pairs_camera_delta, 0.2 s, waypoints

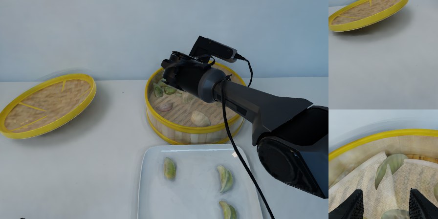R 95 -85 722, 30 -6 95, 86 45 -24, 41. L -267 172 403, 4 -41 91, 100 7 -1, 99. Camera 533, -4 -69 -72

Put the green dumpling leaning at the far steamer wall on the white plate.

R: position x=+5 y=-10 z=-3 rotation rx=+1.3 ry=+0.7 rz=-0.1 grip=+1 | L: position x=+0 y=+0 z=+0
